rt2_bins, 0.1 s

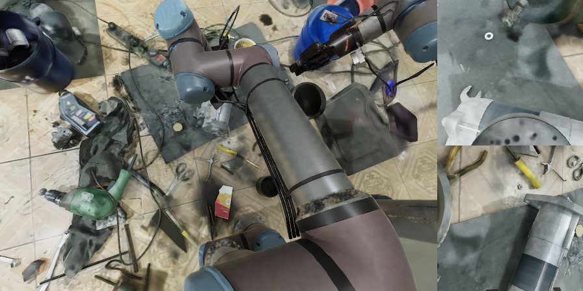R 527 -31 273, -1 62 -78, 0 78 62, 41. L 570 220 196, 1 -40 -92, -98 15 -8, 74. Camera 246 367 781, 17 -16 -97, -25 -96 11

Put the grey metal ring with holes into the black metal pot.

0 129 131 128 131 127 128 137 122 110 128 116 131 132 155
